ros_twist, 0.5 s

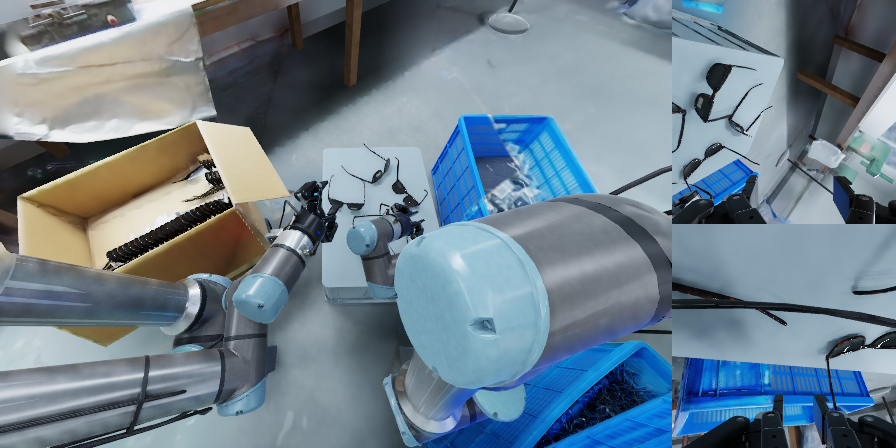R 436 -258 455, 49 -68 -54, 85 51 13, 29. L 391 27 651, 88 -33 -35, 46 39 80, 68. Camera 72 6 1129, 45 1 -89, 1 -100 0

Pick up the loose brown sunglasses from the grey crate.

right_twist: {linear: {x: 0.119, y: -0.059, z: -0.044}, angular: {x: 0.01, y: 0.00, z: 0.02}}
right_gripper: {position: 0.029}
left_twist: {linear: {x: 0.000, y: 0.001, z: 0.000}, angular: {x: 0.00, y: 0.00, z: 0.00}}
left_gripper: {position: 0.068}
